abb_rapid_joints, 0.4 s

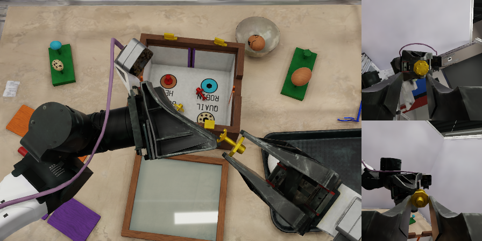R joints 51 34 28 43 -16 -18, 146 -77 421, 29 77 57, 73 -56 39, 30. L joints -43 69 51 36 40 -82, 171 -34 406, 11 -97 24, -35 18 92, 40. Camera 0 2 855, 40 0 -92, -1 -100 0
T_ROB_R: MoveAbsJ [50.9,34.0,27.6,43.1,-15.9,-17.8], vmax, fine, tool0;
T_ROB_R: g_MoveTo 30.3;
T_ROB_L: MoveAbsJ [-42.9,68.9,51.1,35.8,39.6,-82.0], vmax, fine, tool0;
T_ROB_L: g_MoveTo 40.1;

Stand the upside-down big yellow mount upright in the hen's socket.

T_ROB_R: MoveAbsJ [51.3,34.4,27.4,41.2,-16.8,-17.5], vmax, fine, tool0;
T_ROB_R: g_MoveTo 20.0;
T_ROB_L: MoveAbsJ [-40.5,66.0,48.3,36.7,41.3,-83.1], vmax, fine, tool0;
T_ROB_L: g_MoveTo 57.9;
